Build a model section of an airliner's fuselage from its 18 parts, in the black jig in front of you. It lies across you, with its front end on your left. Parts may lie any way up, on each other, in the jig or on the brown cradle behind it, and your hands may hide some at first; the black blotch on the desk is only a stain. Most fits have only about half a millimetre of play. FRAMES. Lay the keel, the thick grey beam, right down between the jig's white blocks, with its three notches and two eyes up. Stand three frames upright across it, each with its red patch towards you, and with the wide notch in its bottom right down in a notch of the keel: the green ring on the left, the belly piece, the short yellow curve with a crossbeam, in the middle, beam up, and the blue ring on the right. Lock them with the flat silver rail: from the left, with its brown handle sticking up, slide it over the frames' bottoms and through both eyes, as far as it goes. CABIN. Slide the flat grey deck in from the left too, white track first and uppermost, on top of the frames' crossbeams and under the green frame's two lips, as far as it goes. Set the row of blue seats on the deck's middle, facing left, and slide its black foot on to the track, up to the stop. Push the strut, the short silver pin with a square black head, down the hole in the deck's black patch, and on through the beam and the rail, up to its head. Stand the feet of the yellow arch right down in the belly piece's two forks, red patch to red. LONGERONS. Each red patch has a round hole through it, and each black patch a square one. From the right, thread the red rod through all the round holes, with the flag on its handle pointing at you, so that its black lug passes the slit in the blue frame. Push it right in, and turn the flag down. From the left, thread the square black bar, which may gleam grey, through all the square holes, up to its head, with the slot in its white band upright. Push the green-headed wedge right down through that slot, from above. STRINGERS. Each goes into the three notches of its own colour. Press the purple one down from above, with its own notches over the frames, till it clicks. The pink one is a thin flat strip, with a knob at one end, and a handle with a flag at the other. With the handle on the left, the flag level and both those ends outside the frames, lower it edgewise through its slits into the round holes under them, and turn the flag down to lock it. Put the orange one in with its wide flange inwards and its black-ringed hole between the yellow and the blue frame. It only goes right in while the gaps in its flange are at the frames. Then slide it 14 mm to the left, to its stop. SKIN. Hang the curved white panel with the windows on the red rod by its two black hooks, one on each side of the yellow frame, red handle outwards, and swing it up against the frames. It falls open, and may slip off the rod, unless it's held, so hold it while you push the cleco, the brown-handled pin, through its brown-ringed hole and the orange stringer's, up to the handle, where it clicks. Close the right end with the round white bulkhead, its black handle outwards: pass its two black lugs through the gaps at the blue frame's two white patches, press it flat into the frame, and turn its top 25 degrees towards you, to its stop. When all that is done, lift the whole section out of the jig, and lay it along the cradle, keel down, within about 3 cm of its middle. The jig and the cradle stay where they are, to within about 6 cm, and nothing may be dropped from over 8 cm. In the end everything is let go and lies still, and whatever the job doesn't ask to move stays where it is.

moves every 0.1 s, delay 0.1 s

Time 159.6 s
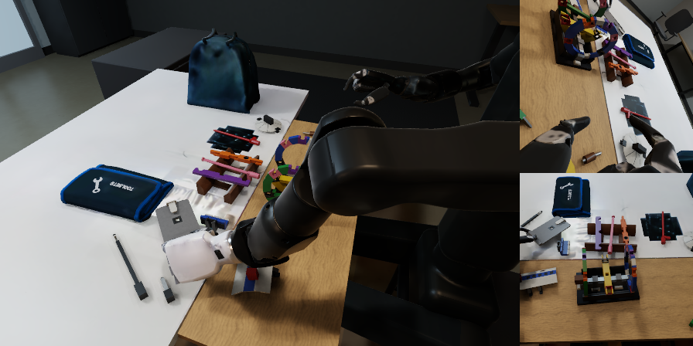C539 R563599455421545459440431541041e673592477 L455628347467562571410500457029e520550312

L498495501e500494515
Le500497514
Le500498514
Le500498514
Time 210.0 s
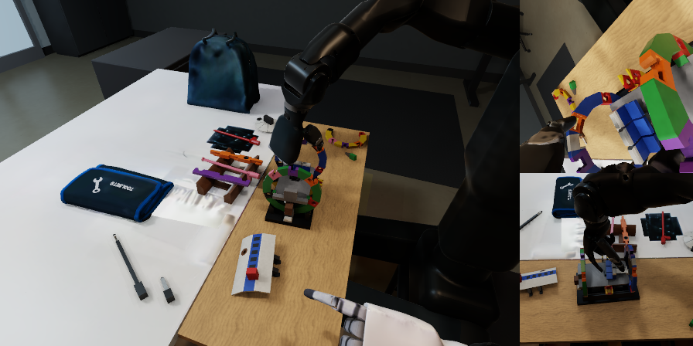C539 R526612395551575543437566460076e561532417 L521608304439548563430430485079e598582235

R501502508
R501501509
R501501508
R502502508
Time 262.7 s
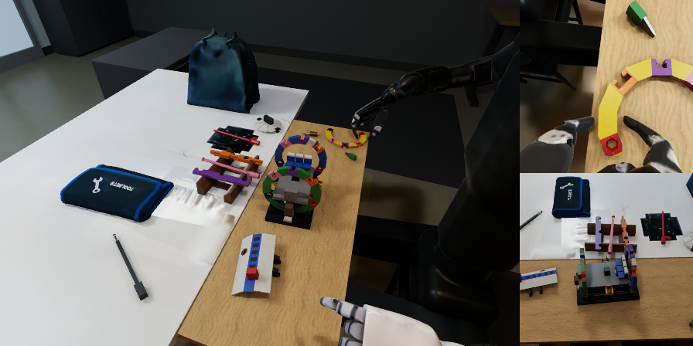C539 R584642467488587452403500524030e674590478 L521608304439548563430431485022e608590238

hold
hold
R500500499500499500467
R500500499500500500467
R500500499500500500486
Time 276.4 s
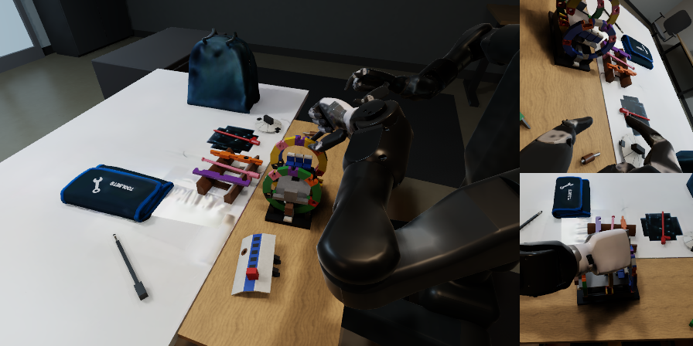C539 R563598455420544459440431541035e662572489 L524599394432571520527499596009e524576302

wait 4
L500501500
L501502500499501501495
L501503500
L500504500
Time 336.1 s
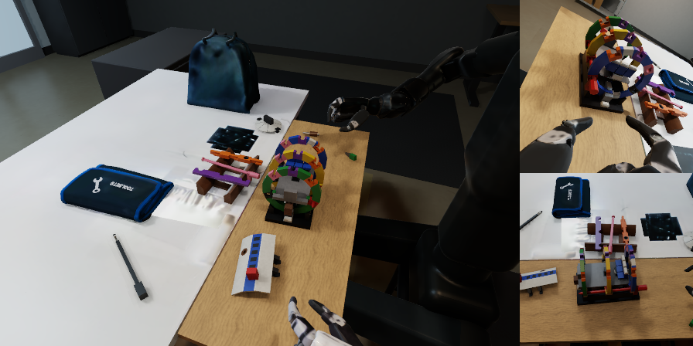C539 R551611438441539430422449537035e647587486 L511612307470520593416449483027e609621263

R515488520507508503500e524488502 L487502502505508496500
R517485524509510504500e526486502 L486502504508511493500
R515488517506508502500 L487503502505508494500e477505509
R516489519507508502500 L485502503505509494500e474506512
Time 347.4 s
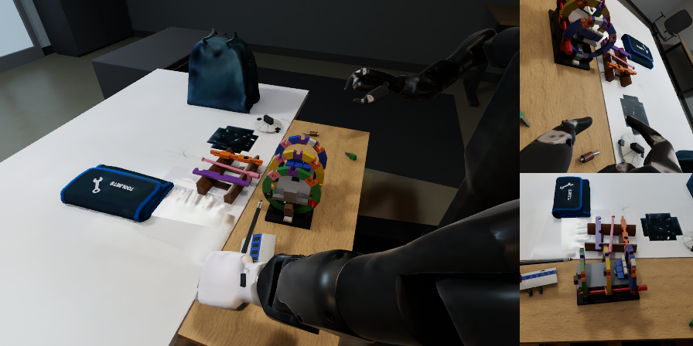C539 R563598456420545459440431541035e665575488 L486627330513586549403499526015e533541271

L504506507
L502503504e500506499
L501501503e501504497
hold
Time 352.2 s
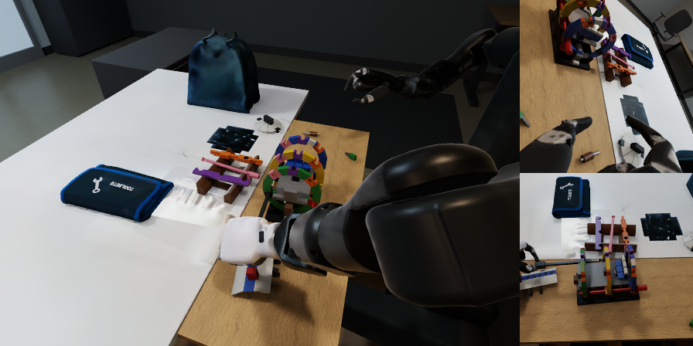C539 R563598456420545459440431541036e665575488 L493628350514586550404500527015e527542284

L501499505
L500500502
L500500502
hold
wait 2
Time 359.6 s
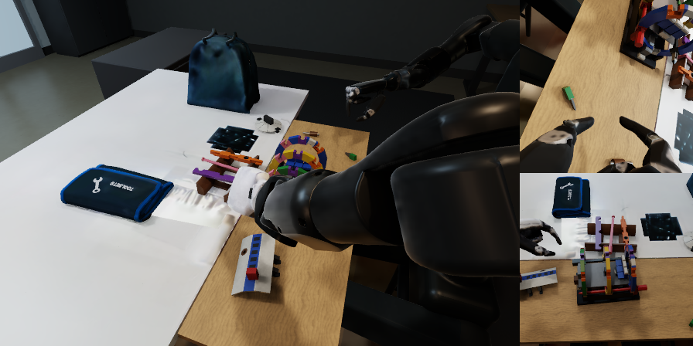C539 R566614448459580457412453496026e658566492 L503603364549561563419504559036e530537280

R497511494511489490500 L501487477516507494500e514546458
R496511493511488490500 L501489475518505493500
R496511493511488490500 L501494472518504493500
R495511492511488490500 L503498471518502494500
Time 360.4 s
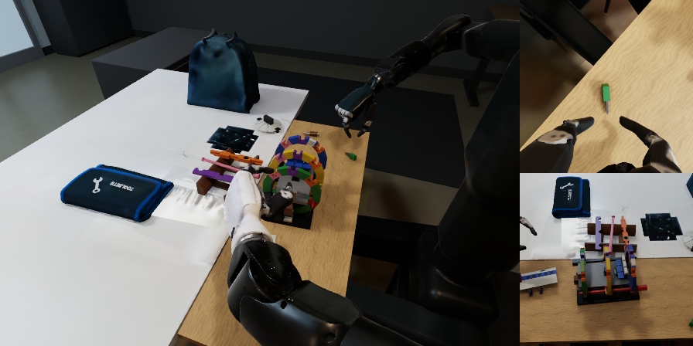C539 R568627444502597477409492459026e642568493 L506589350564523574430477568036e545577261

R495516490507491494500 L509503470523492498500
R497519491503495497500e486517495 L510505472521489499500
R499522494e495520495 L510506474518488501500
R502516496 L512505476515486503500
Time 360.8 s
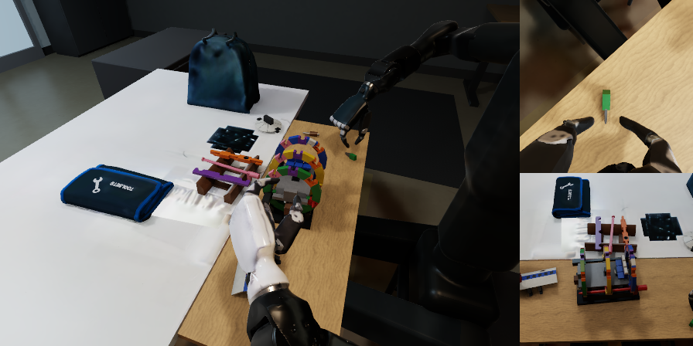C539 R566633441507599485413499451026e635571492 L508587339553504585424458550036e560601262

R503509497 L511505477513484504500
R501502499 L511506477510482504500e548542515
L510507478508481505500e547538518
L510507479506481505500
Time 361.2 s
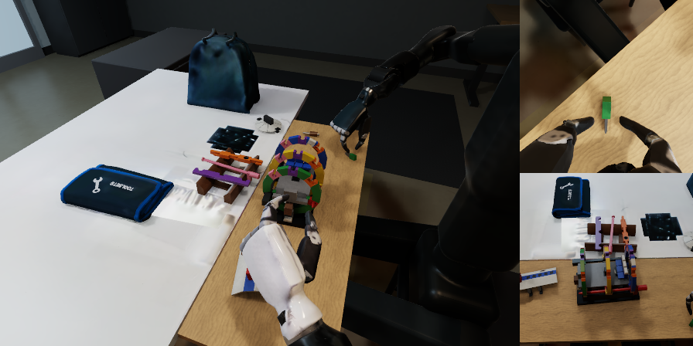C539 R567635441509598484413500451026e635574491 L511588332536498593420447529036e574615265

L509508479503480505500
L509509480499480504500
L510509481498481504500
L510510482495481504500e537519521
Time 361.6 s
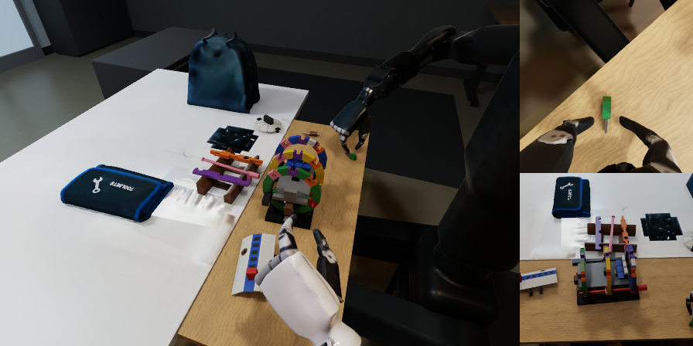C539 R567636441509598484413500451026e635574491 L513590325510499600420440507036e589624270

L509511482494481503500e535519525
L508509483494481503500
L508511484492482502500
L508511484491483501500
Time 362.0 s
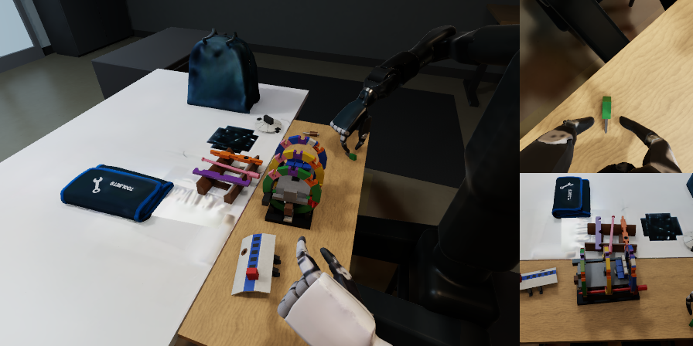C539 R567636441509598484413500451026e635574491 L515595318484510598424435494036e601629276

L508512485490483501500
L508512485489483500500e528504512
L508512486488484500500
L507512486488484500500
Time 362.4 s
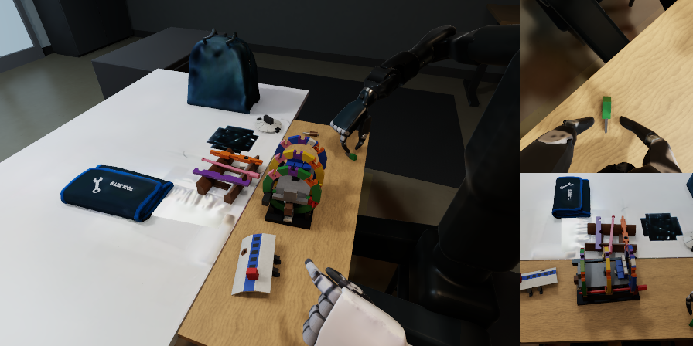C539 R567636441509598484413500451025e635574491 L518600311459527587428432488036e612630279

L507511487488485499500
L506507492493491499500e518497499
L505506494495493499500e515495495
L503510494493493498500
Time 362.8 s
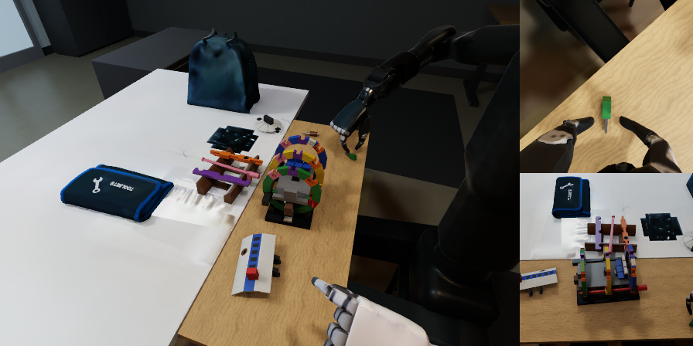C539 R567636441509598484413500451025e635574491 L519604307447538576429431485036e619630282

L504508495493494498500
L503505496495495499500
L503505496496495499500
L502506496496495499500e510495495
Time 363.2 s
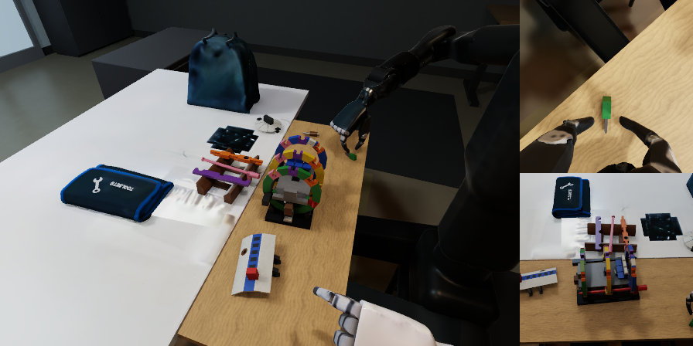C539 R567636441509598484413500451025e635574491 L520606306443545569429431486036e622630281

L502506496496495499500e510494493
L504507498495497499500
L503503498497498499500
hold
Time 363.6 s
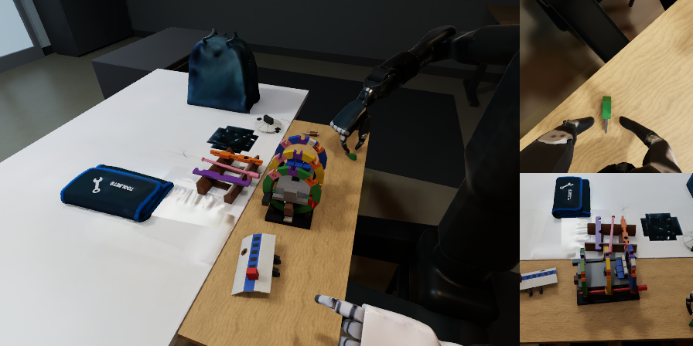C539 R567636441509598484413500451025e635574491 L521609304440549563429431486036e625629280

hold
hold
hold
R500502500
R501505499
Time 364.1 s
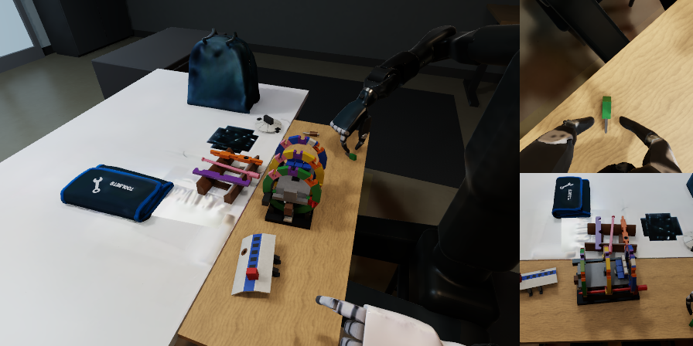C539 R567636441508598484413500451025e635574491 L521608304439549562429431485036e626628280

R501506499
R501506498
R501507498
R501507497
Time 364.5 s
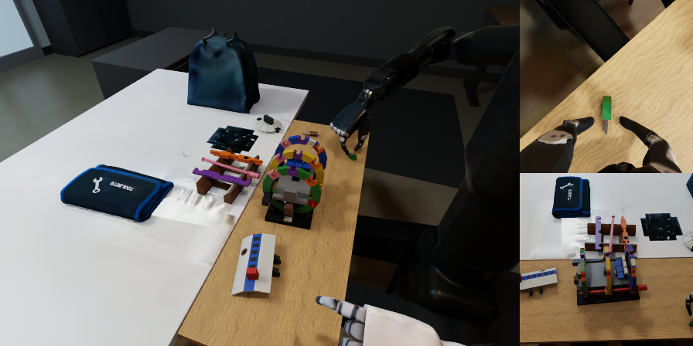C539 R567638441508598484412499452025e635575491 L521608304439549562429431485036e626628280

R502507497
R501506498
R501507498
R501507498
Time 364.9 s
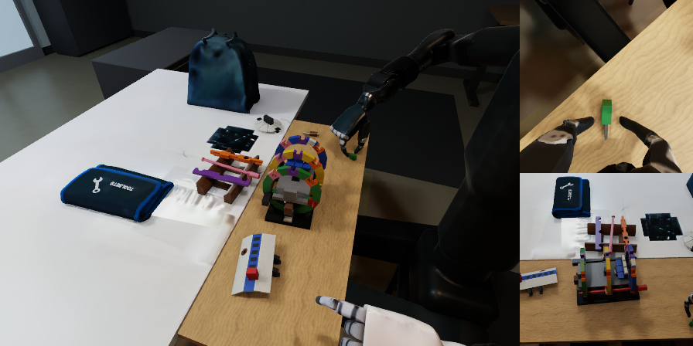C539 R567639440508598484413499452025e635576490 L521608304439549562429431485036e626628280

R501505498
R501502498
hold
hold
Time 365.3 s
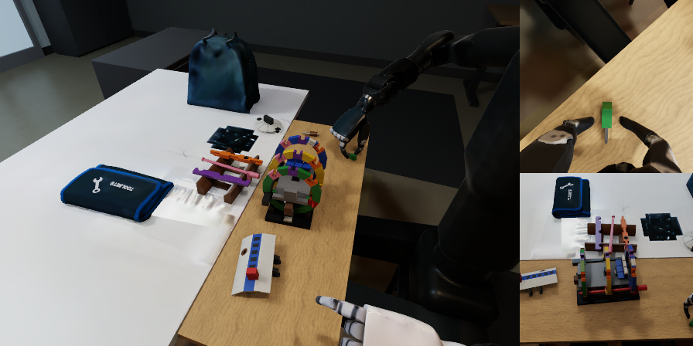C539 R568641440508598484412499452025e635577490 L521608304439549562429431485036e626628280

R500500499500500500477
R500500499500500500477
hold
hold
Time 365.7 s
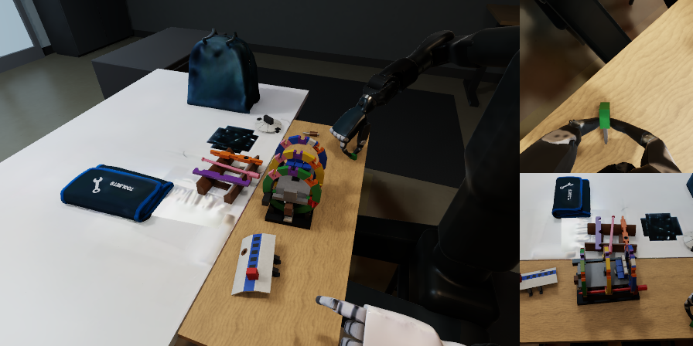C539 R568641440508598484413499451008e635576490 L521608304439549562429431485037e626628280

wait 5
R500488501
R500475501
R493466500497502500496
R484462501494504501496
R477471499489506500496
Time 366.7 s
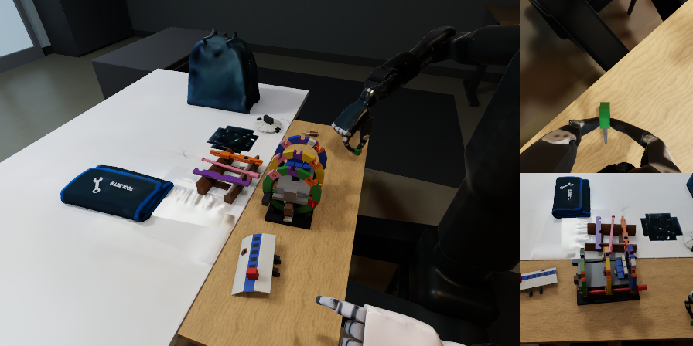C539 R568633438510597479412499452008e635574491 L521608304439549562429431485037e626628280

R473480497486507500496
R471487497485509499496
R472487492483508499496
R471487492483508500496
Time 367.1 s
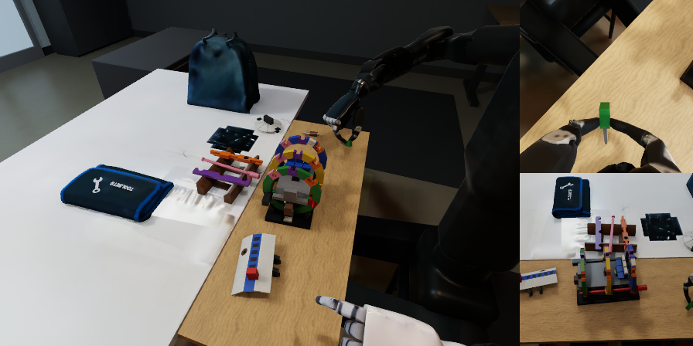C539 R558626436510590457407493464008e631575490 L521608304439549562429431485037e626628280

R471487493483508500496
R472488492483508499496
R472488492482508499496
R472488492482509499496
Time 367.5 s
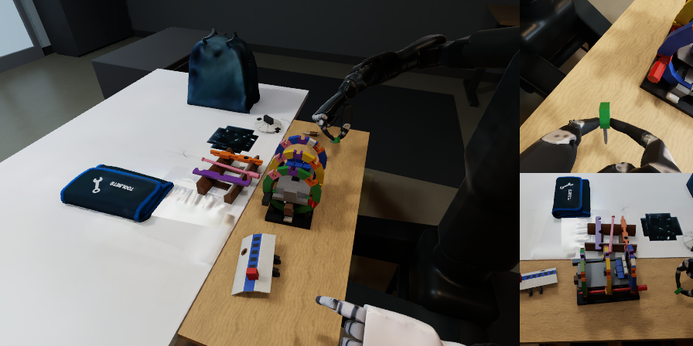C539 R548621433506577436403488477008e626580488 L521608304439549562429431485037e626628280

R472488492483509499496
R473489492483508498496
R473489491482508498496e488523486
R473489492482509499496e488523485
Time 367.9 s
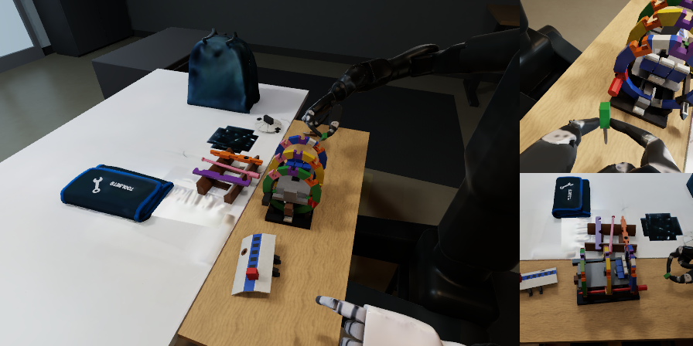C539 R539616430500562421401486490008e622585484 L521608304439549562429431485037e626628280

R474490490482509498496
R475492491482509497496
R474490492482508498496
R474490492482508498496
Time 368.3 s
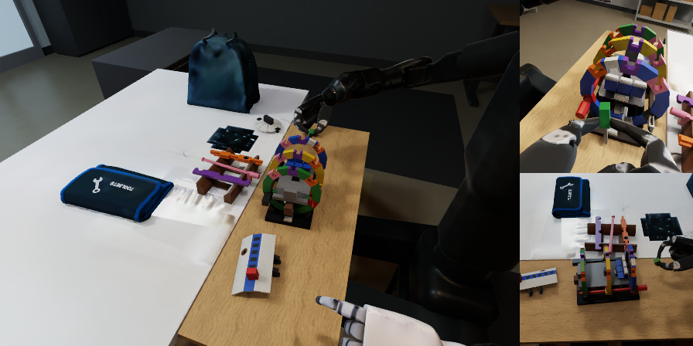C539 R528611426491539408401489506008e617593478 L521608304439549562429431485037e626628280

R473490492482509498496
R475490491483508498496
R479492492485507498496
R484494494489506499496
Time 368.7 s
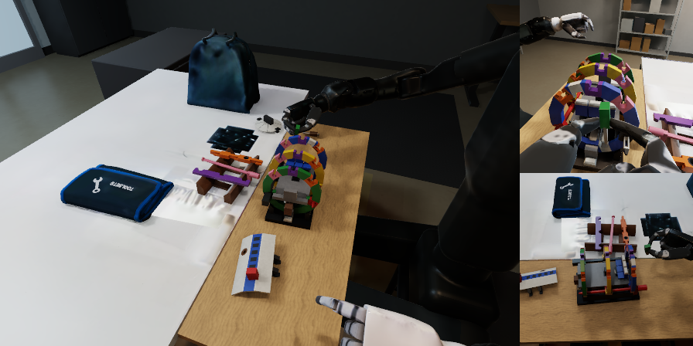C539 R520608423482520404402494517008e613599473 L521608304439549562429431485037e626628280

R486495496491505499496
R488496498492504499496
R489496498493503499496
R491496498494503499496
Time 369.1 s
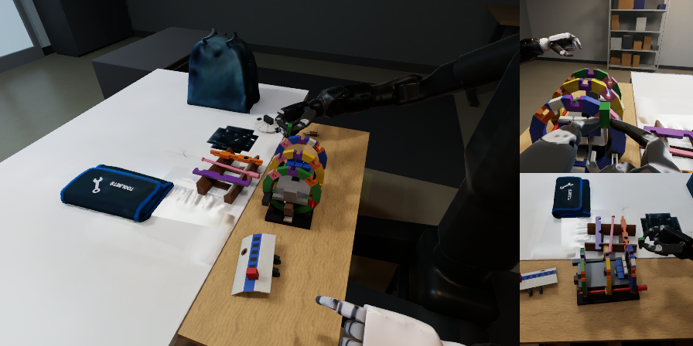C539 R515606421477509403403497523008e610602469 L521608304439549562429431485037e626628280

R492500499495503499496
R494503499496502500496
R495506499496502500496
R496504499497502500496
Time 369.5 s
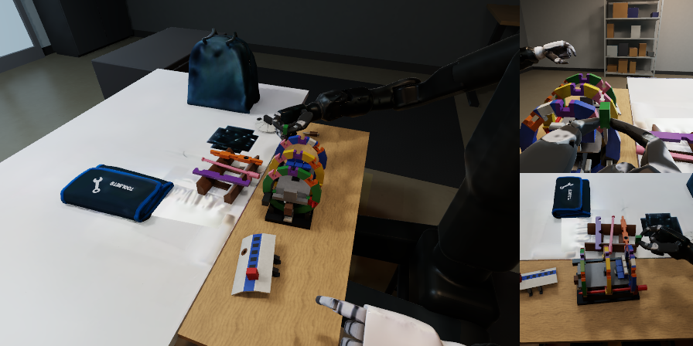C539 R512607420475504403403500525008e609604466 L521608304439549562429431485037e626628280

R497501500
R498499501
R499499503
R499499503
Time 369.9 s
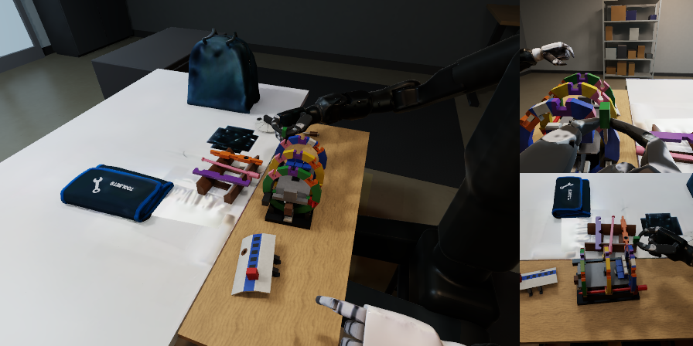C539 R512608420474502404404500526008e609605465 L521608304439549562429431485037e626628280

R499499502
R499498502
R499499502
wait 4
R500502499
R500505498
R500508497
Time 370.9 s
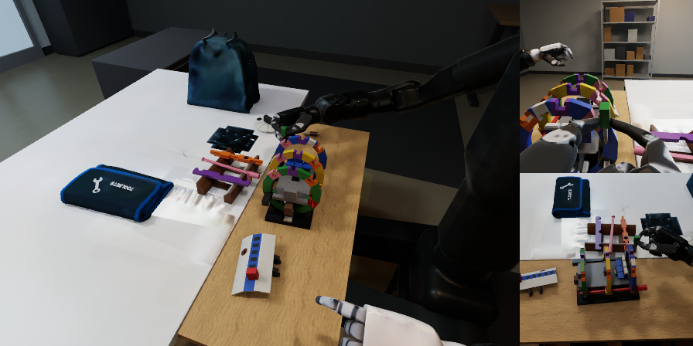C539 R512608420473502404404500527008e609605465 L521608304439549562429431485037e626628280

R501507497
R501507497
R500508497
R500508497
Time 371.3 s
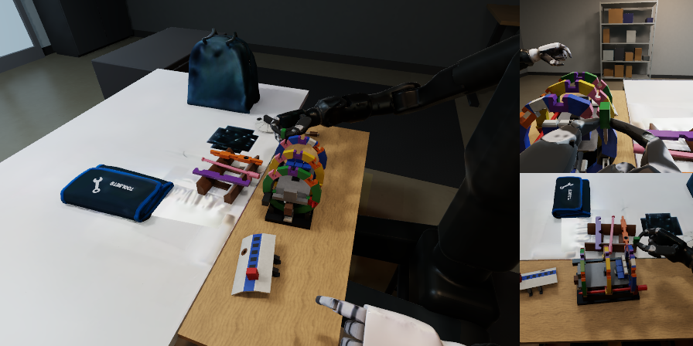C539 R511610420472501404404500528008e608606464 L521608304439549562429431485037e626628280

R500508496
R501508495
R501507496
R501508496
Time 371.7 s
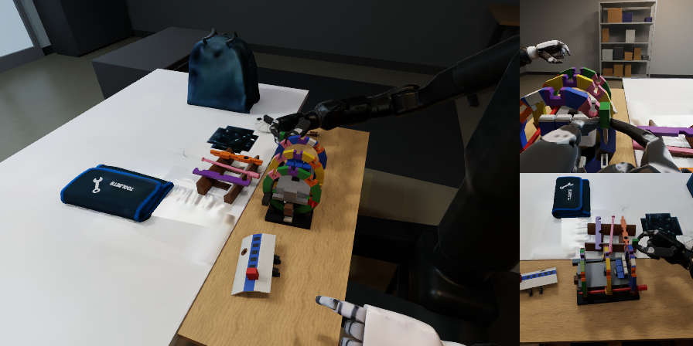C539 R511612419472501404404500528008e608607463 L521608304439549562429431485037e626628280

R500509496
R500508496
R501508496
R501508496
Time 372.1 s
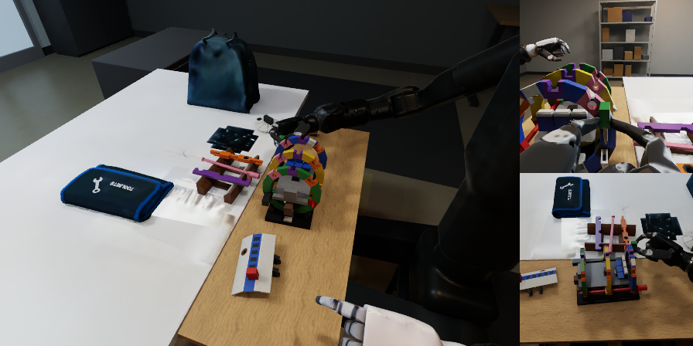C539 R511614419472501404404500528008e608608462 L521608304439549562429431485037e626628280

R501508496
R501505496
R501502497
R501501498
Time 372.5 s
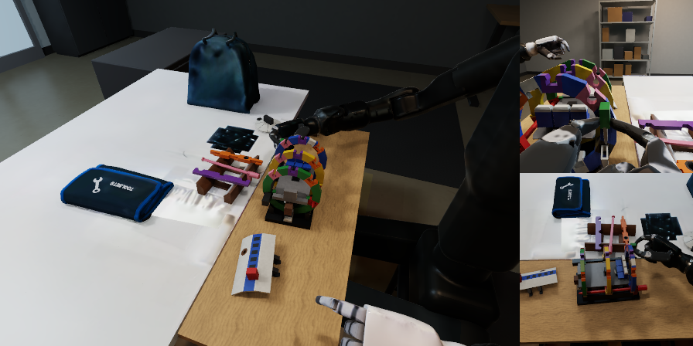C539 R511616418472501404404500528008e608608461 L521608304439549562429431485037e626628280

R501501498
R501501498
R501501498
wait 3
R499500500
hold
R499500499
R499501499
R500503499
R500505500
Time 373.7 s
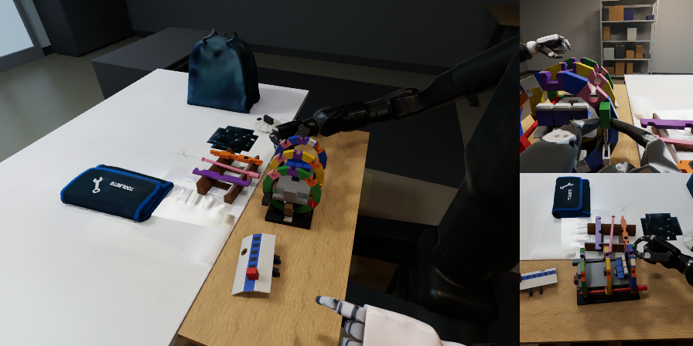C539 R511617417473501404404501527008e607609460 L521608304439549562429431485037e626628280

R500505500
R500505500
R501505500
R501505500
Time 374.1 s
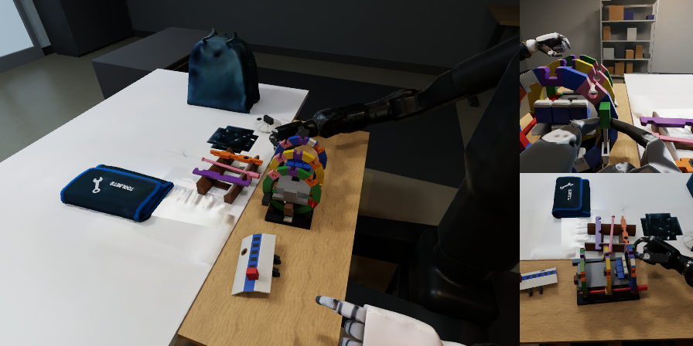C539 R511618417473501404404500527008e607609460 L521608304439549562429431485037e626628280

R500505500
R500505500
R500505500
R500504500e501506493
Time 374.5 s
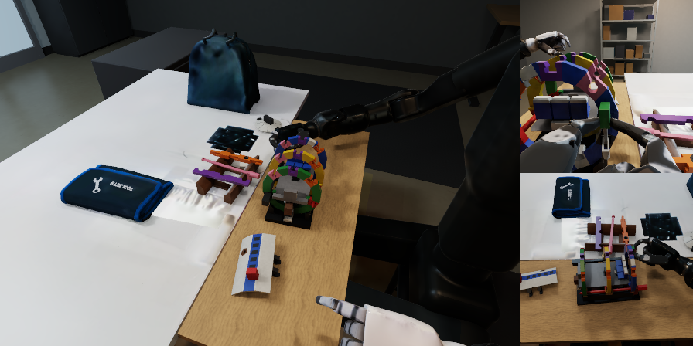C539 R511619417473501404404500527008e607610459 L521608304439549562429431485037e626628280

R500505500e501506492
R500504500
R500505500
R500505501
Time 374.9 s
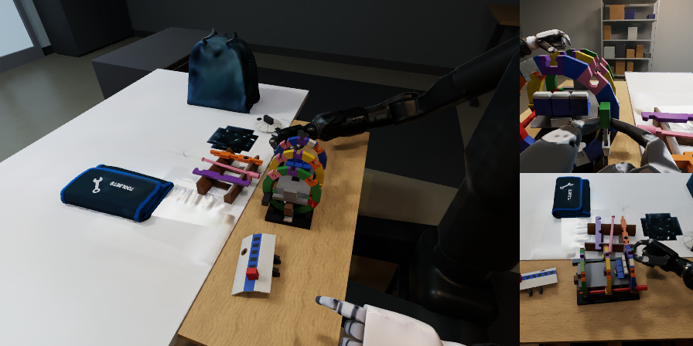C539 R511621417473502404404500527008e607611457 L521608304439549562429431485037e626628280

R500504500
hold
hold
hold
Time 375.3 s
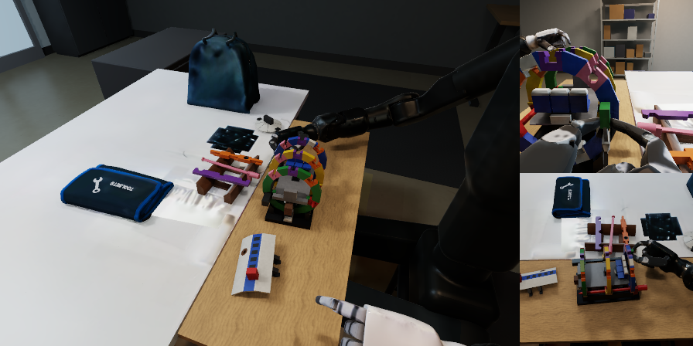C539 R511622417473502404404500527008e607611457 L521608304439549562429431485037e626628280

R501503500
R501506499
R501507499
R501507500
R501508500
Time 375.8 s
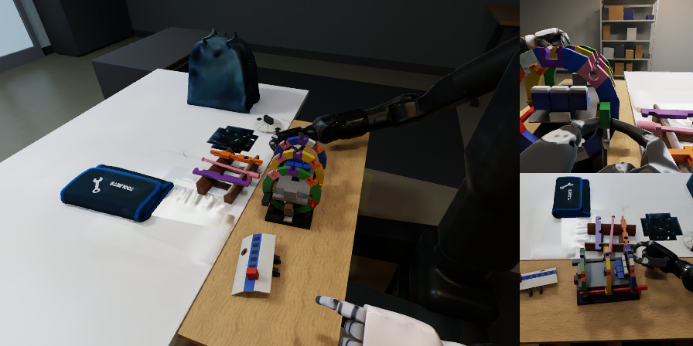C539 R511623417473501404404500527008e607612456 L521608304439549562429431485037e626628280

R501508500
R501508500
R501509499
R501508499e501505493
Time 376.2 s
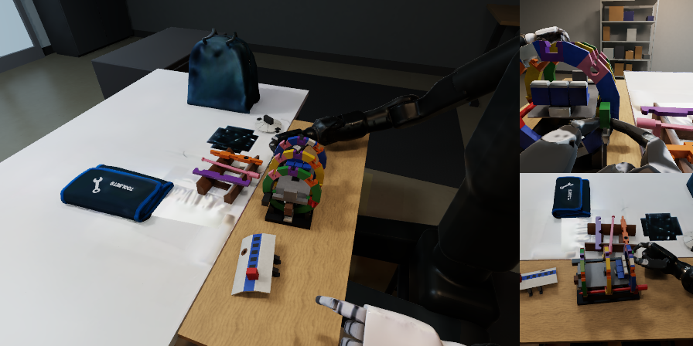C539 R511624417473500404404499527008e607612455 L521608304439549562429431485037e626628280

R501507499e501505494
R501506499
R501506500
R501506500
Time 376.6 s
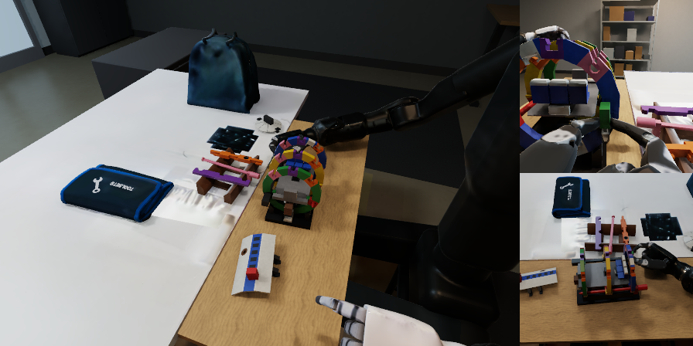C539 R511624417473500404404498527008e607613454 L521608304439549562429431485037e626628280

R501506500
R501506499
R501504499
R501504500
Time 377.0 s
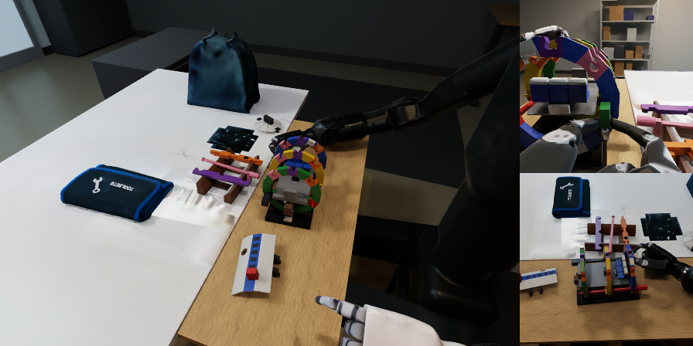C539 R511625417473501404404499527008e607613454 L521608304439549562429431485037e626628280

R501503500
R501503500
R501503500
R501502500
R501502500501499499531
R501502500501499499531
R501501500500500499520
R498492502499501502505
R498493502
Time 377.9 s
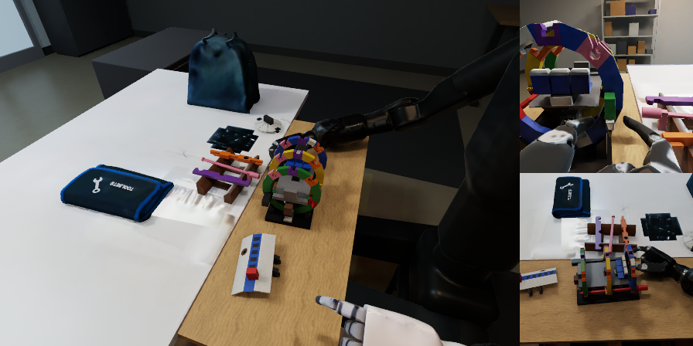C539 R512628416474503403403502526030e607614453 L521608304439549562429431485037e626628280

R498494501
R498495500
R498495500
R499497501
R499498501
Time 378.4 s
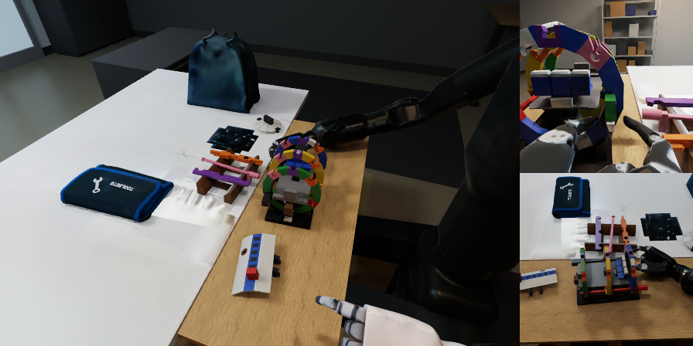C539 R512627416474502403403501526030e607614454 L521608304439549562429431485037e625628280

hold
hold
R502491510 L496499510501505501494
R505483520 L492497519503509502494
R512479528504502502500 L487496527503513502500
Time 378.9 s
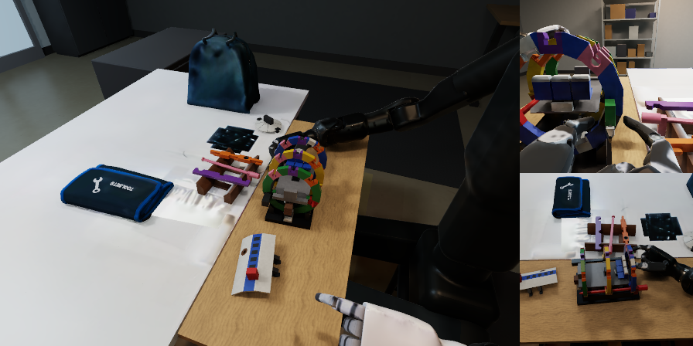C539 R512625417474501404404501526030e608613455 L520608306441548565429431487037e624628280

R518479530508504503500 L485496531502515503500e467498483
R516486522507503502500 L488497523500512503500e474495482
R522494519509505503500 L487498524498513503500
R527494518513508505500e538501516 L485498529498515504500
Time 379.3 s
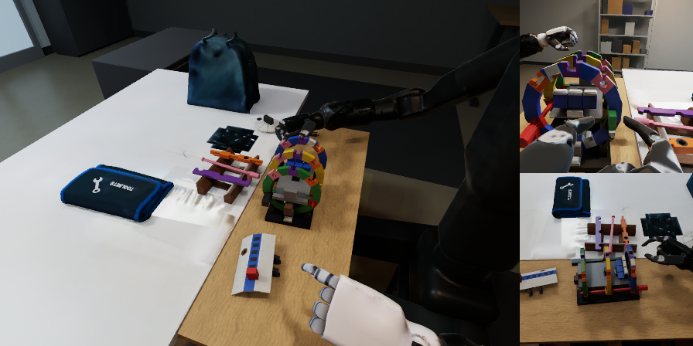C539 R517616427468508406405493532030e616610464 L516608317454546576430429500036e613628275

R525496511510505503500 L487497524499512503500
R526497515510506503500 L486497525497513504500e464489482
R529495518513508505500 L486499531495515505500e457485478
R523496514509506503500 L488499522495511504500
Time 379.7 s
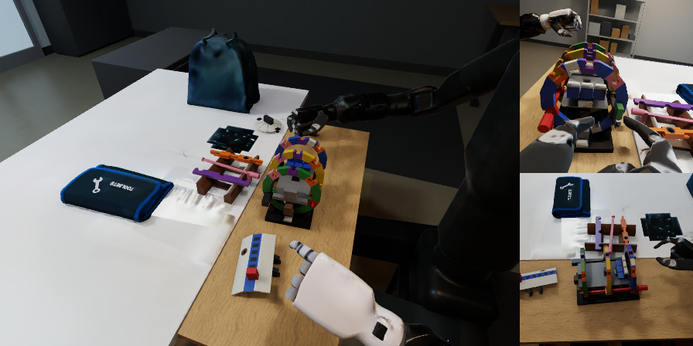C539 R525613431460518410409482537030e626610468 L512608327465546582434426512036e603626272

R525497515510506502500 L488498523494511506500
R529494517514508504500 L486499528493514508500e455484490
R524495511510505504500 L488498522495510505500e462482486
R524497514510506503500 L487498520493510506500
